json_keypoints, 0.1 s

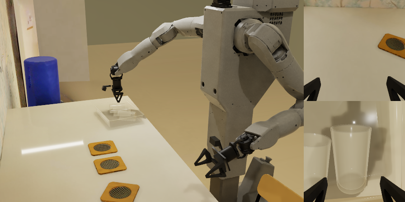R 406 -774 97, -1 0 -100, -15 -99 0, 70. L 366 385 187, 93 -1 -38, -1 -100 0, 89. Base. Head -12 57. Camera 969 1436 912, -33 -88 -34, -94 35 0
{"right": {"points": [407.7, -774.4, 217.1, 413.1, -729.4, 97.3, 399.5, -818.4, 97.0]}, "left": {"points": [255.2, 385.8, 232.5, 366.0, 330.4, 187.4, 366.7, 439.6, 187.3]}, "base": [0.0, 0.0, 0.000], "head": [-0.204, 0.990]}

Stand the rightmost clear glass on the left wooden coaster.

{"right": {"points": [408.5, -776.0, 215.2, 414.2, -730.9, 95.2, 399.9, -820.6, 95.2]}, "left": {"points": [255.0, 385.6, 232.3, 365.8, 330.2, 187.2, 366.6, 439.4, 187.1]}}
